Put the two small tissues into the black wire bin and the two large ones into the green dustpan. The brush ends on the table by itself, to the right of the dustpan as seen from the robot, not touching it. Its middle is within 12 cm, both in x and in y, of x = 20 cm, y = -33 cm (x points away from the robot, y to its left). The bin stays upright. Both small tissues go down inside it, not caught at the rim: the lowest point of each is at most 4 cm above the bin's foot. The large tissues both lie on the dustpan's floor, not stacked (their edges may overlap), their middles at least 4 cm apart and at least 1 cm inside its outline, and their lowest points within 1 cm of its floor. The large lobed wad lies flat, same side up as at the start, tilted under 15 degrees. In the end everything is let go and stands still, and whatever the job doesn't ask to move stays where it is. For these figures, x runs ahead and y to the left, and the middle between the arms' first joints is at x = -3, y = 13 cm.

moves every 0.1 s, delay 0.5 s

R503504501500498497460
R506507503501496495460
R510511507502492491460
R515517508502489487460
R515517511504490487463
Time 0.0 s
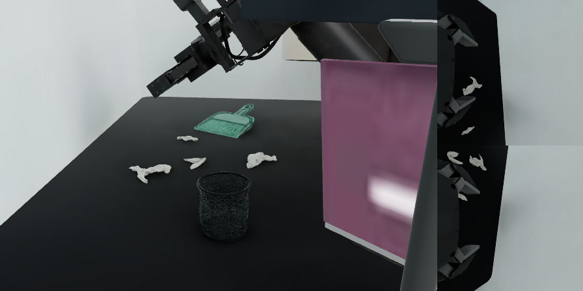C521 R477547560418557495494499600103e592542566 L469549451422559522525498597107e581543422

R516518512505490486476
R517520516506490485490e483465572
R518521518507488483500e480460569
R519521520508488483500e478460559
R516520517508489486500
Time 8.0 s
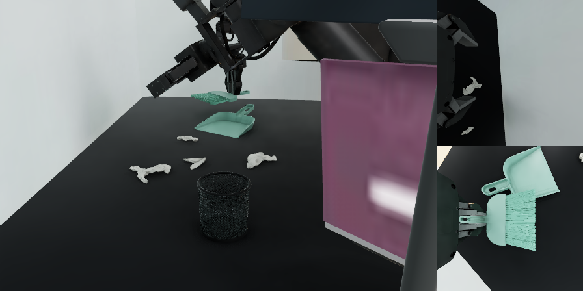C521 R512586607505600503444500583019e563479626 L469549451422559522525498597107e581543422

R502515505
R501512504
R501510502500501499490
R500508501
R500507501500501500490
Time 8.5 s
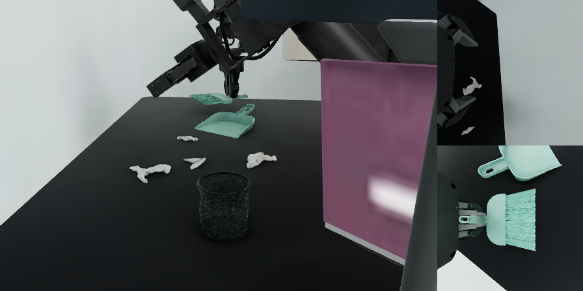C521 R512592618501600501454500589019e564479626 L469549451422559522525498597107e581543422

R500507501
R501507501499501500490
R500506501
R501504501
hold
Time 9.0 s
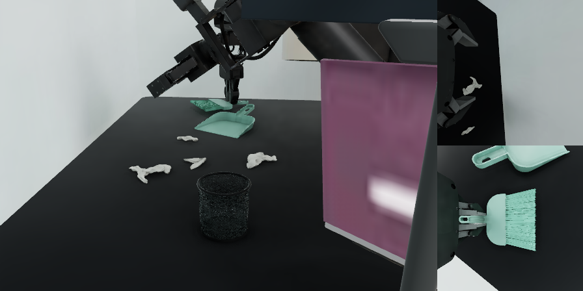C521 R512597620502600502455499589019e562481626 L469549451422559522525498597107e581543422

hold
hold
hold
R500500499500501500524
R500500499500501500524
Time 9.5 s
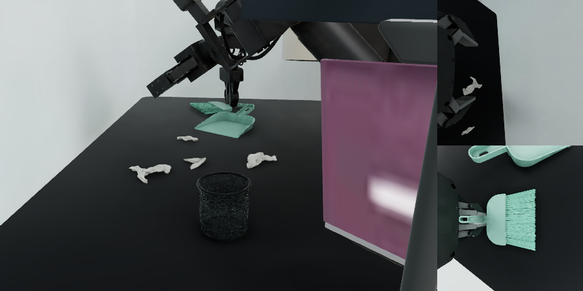C521 R512599620502600501456500590019e562482626 L469549451422559522525498597107e581543422

R499486498500500500520
R498472497500499501506
R487464482498494504500
R480464468497489506500
R476465459496486507500
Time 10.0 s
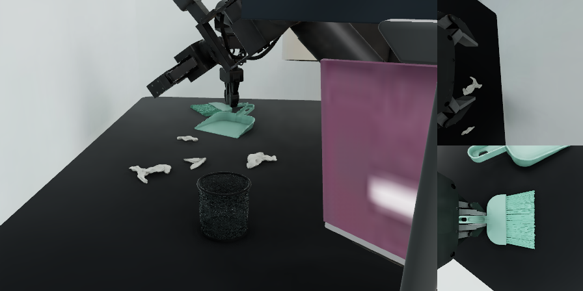C521 R512600620502600501457500590037e562481626 L469549451422559522525498597107e581543422

R477467459496486507500
R485480476497492504500
R494492493
R499498501
R499498501
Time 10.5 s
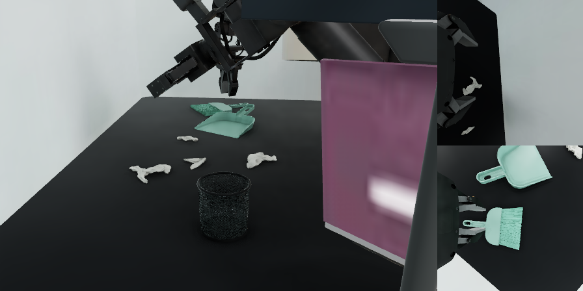C521 R506585609497600497445500583042e565478626 L469549451422559522525498597107e581543422

hold
hold
hold
hold
L498501502e499500499
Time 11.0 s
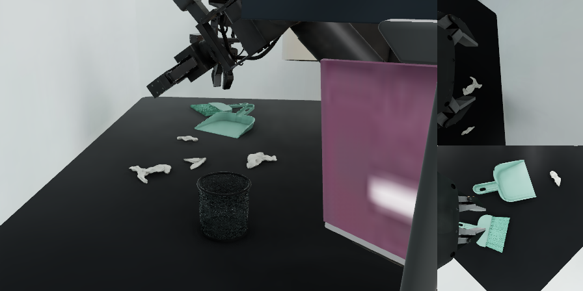C521 R502580603493600494439500579042e565477627 L469549451422559522525498597107e580543422

L494503506500503501500e497500498
L488505513500507503500e494501495
L484509522499511503500e491501493
L483513529497515503500e487501491
L485516536495518504500e486501489
L490522542493522504500e487500488
L498529546490526503500e487499488
L508536547487528503500e486499488
L518541546485530501500e487498487
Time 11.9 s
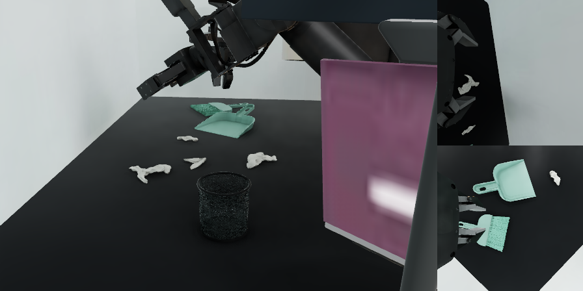C521 R502580603493600494439500579042e565477627 L462552460424555533542503591107e576543419

L527547541483531499500e486498488
L532547532482530499500e487497489
L536547523482528498500e490497490
L534542515484524497500e491498492
L527533508488518497500e493498494
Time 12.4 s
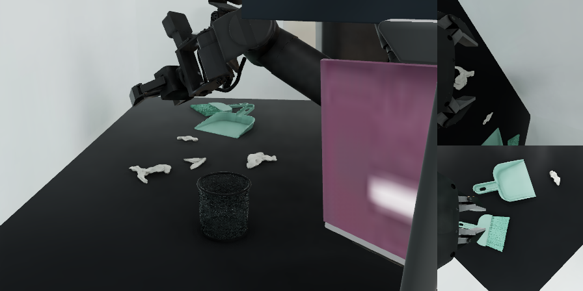C521 R502580603493600494439500579042e565477627 L464567480440560553575521562107e570543414

L517520503493510498500e496499496
L507508501497504499500e498499498
L502501501
hold
hold
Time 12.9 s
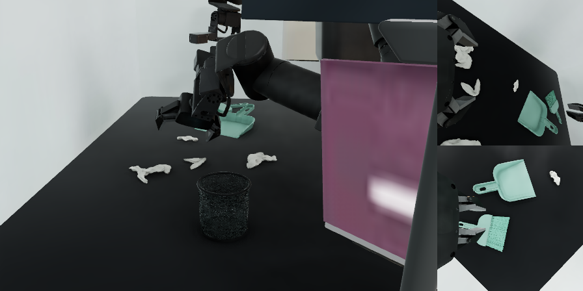C521 R502580603493600494439500579042e565477627 L481589490468577554594530513107e565542409

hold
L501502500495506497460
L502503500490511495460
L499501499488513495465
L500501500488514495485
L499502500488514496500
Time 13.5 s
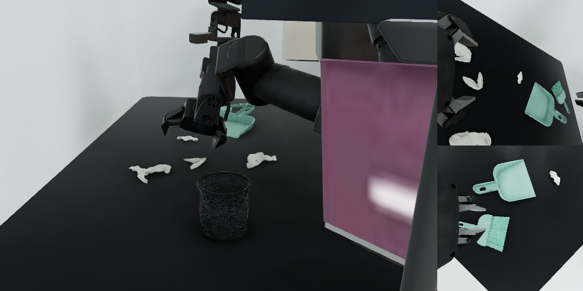C521 R502580603493600494439500579042e565477627 L482590490469578554595530510107e562541408

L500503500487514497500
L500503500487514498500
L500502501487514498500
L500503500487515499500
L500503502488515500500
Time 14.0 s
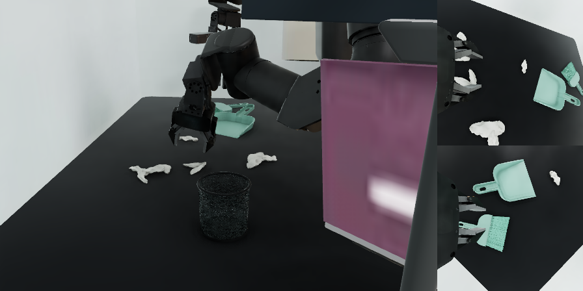C521 R502580603493600494439500579042e565477627 L484592490491592539596518480063e547540409

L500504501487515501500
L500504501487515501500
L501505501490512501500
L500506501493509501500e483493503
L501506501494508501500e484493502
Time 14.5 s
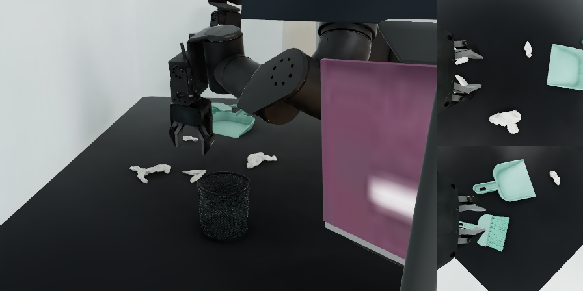C521 R502580603493600494439500579042e565477627 L484593489500598519589509455063e535538411

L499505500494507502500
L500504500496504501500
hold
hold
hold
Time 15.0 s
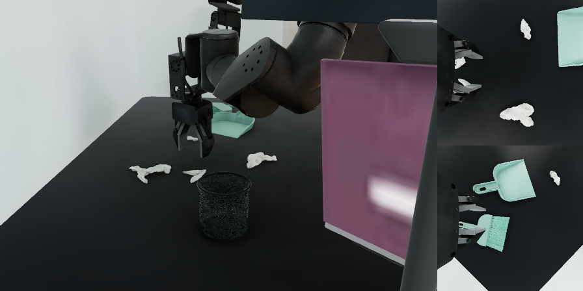C521 R502580603493600494439500579042e565477627 L485596489500600502577501437063e526536414

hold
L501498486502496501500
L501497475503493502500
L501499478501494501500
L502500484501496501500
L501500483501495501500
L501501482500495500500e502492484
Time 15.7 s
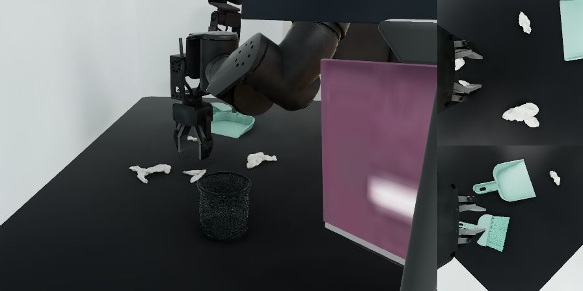C521 R502580603493600494439500579042e565477627 L485597488498600500576501435063e525535413

L500500487501496500500e499492488
L500500489500497501500
L500500491
L501500493501498500500
L500500493
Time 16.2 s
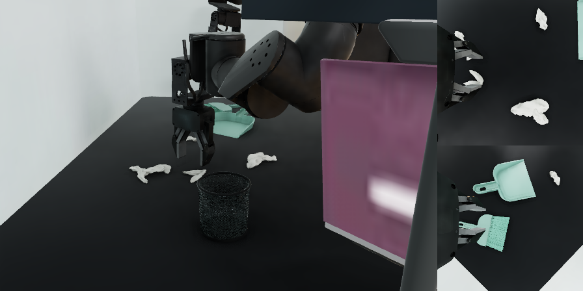C521 R502580603493600494439500579042e565477627 L485597478497600501582503443063e529533405

L500500494500497500500
L500500494
L500500495
L499500496
Le497496497
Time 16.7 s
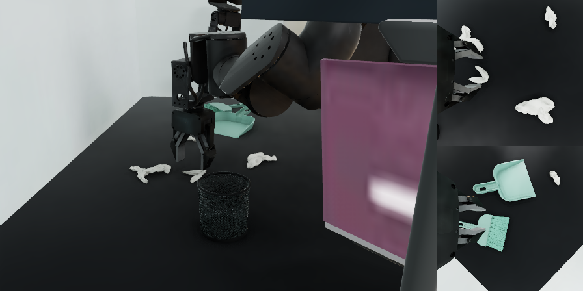C521 R502580603493600494439500579042e565477627 L485597473496600502584504446063e530531401

hold
hold
hold
hold
L501502499
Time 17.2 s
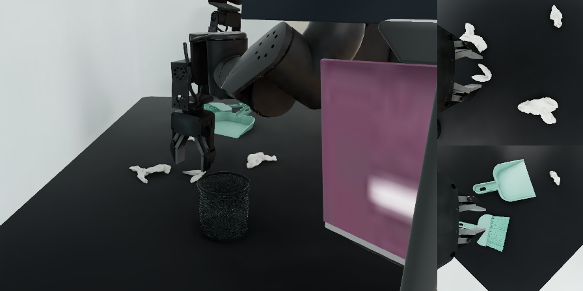C521 R502580603493600494439500579042e565477627 L485597472497600501585504447063e530530400

L501505499499501498500
L502506498498503497500
L500506500499502498500
L500506500
L500506501
L501507501
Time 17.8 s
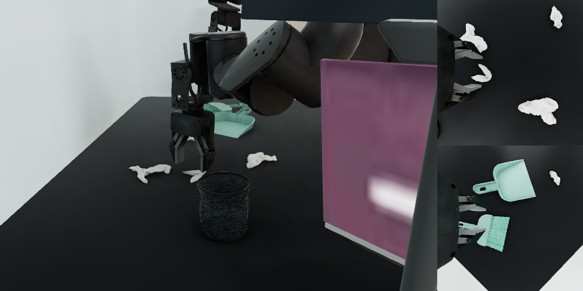C521 R502580603493600494439500579042e565477627 L485598471497600501585503447063e530530400

L502507501
L502507500
L501506501
L501505501e496498500
L502505501e496498500
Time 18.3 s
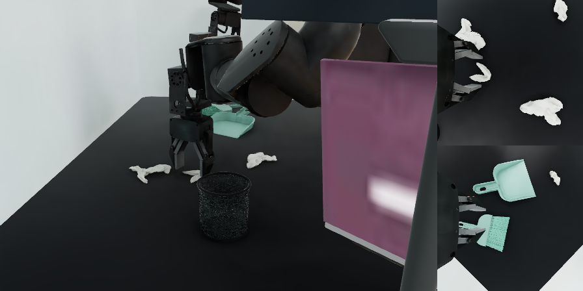C521 R502580603493600494439500579042e565477627 L485601471498600500584501446063e529530401

L500504499
L500504499
L500500500
hold
hold
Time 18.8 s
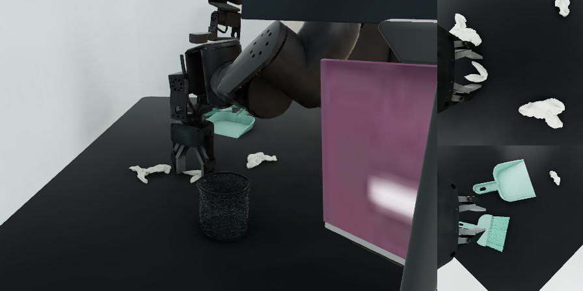C521 R502580603493600494439500579042e565477627 L486603471499600500584501445063e529530401

hold
L500497500
L500494500
L500495500
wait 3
L499500498500500500460
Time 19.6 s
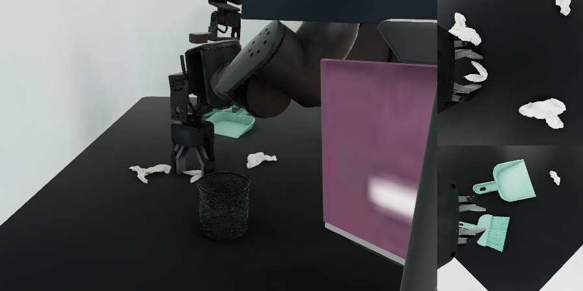C521 R502580603493600494439500579042e565477627 L486602471499600500584501445063e528530401

L498500497500501499460
L499500498500501499460
L498500499500500500461
L499500500500500500462
L499500500500500500462
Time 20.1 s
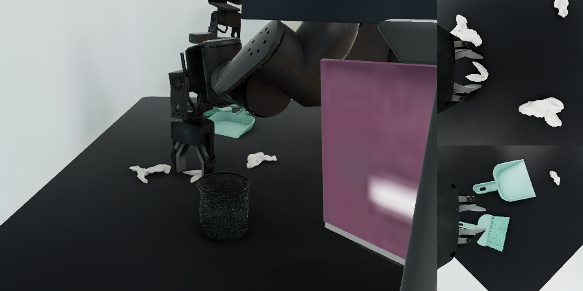C521 R502580603493600494439500579042e565477627 L486602471499600500583500445045e528530401

L499492501500497505490
L498485502500494510490
L503485506500492513490
L504487507500490514490
L506490510500490514490
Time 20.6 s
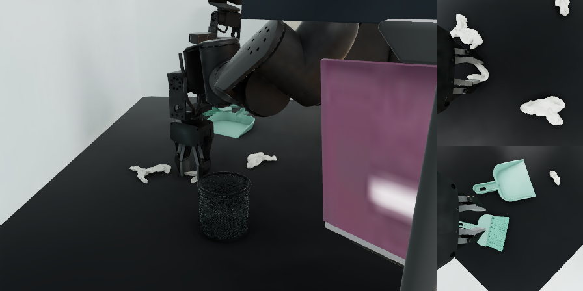C521 R502580603493600494439500579042e565477627 L486602471500600500583500445039e529530400

L505491511499490514490
L507497509500495507490
L506502504
L501502500
L501501500
